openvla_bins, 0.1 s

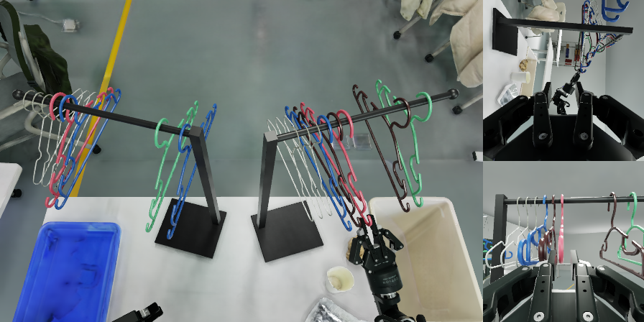R 297 143 826, -29 -96 1, 95 -28 14, 22. L -203 352 821, 83 -47 30, -1 -55 -83, 39. Camera 1223, -1 -48 -88

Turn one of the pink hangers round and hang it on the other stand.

128 126 128 128 128 128 63 128 128 128 128 128 128 118
